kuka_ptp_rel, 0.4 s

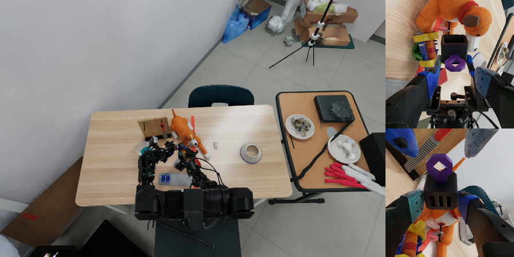R joints 11 3 -53 60 -31 -29 1, 337 64 136, 88 46 -11, 38 -56 74, 36. L joints -6 -17 -1 97 -67 31 66, 325 97 170, 48 -57 -66, 38 -55 75, 39. Camera -122 -6 1276, 46 1 -89, -2 -100 -1

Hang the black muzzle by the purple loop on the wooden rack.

R: GRIP(0.0)
L: PTP_REL {A1 -1.19, A2 3.24, A3 -1.10, A4 -2.55, A5 3.65, A6 -2.12, A7 0.94}
L: GRIP(38.3)
